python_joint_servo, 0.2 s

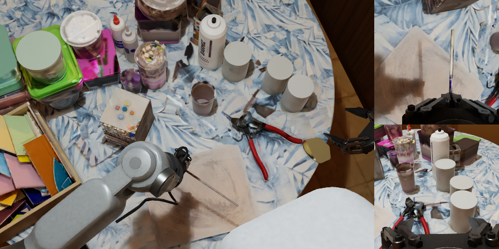R joints 84 -74 -86 116 4 -29 -80, 300 -443 198, 76 33 -57, 39 -92 -1, 89. L joints 5 -59 44 -114 -152 -14 -81, 355 -57 171, 12 -31 -94, 46 -82 33, 4. Camera 84 63 1270, 32 -15 -94, -42 -91 0
right.servo_j([1.472, -1.298, -1.505, 2.023, 0.068, -0.505, -1.389])
right.gripper.move(0.089)
left.servo_j([0.082, -1.038, 0.770, -1.992, -2.652, -0.239, -1.413])
left.gripper.move(0.004)

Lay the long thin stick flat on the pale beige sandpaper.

left.servo_j([0.176, -1.082, 0.786, -1.845, -2.694, -0.287, -1.376])
left.gripper.move(0.000)
